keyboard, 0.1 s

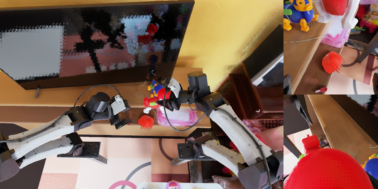R 98 646 332, -80 54 27, 36 6 93, 65. L -67 725 289, 73 61 30, 37 1 -93, 97. Camera 1015, 1 88 47, 100 -1 0

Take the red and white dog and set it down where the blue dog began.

R> d12 r7 w6 e1 x7 L> d1 f8 s2 q2
